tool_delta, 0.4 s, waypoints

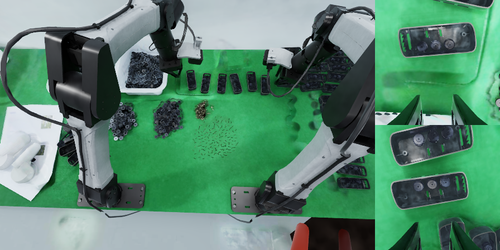R 293 543 370, -21 97 14, 25 -9 96, 27. L -53 536 404, 18 98 2, 4 1 -100, 28. Camera 604, -3 93 35, 100 3 0

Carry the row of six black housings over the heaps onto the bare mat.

R497500514504499487499 L502505521498500501499
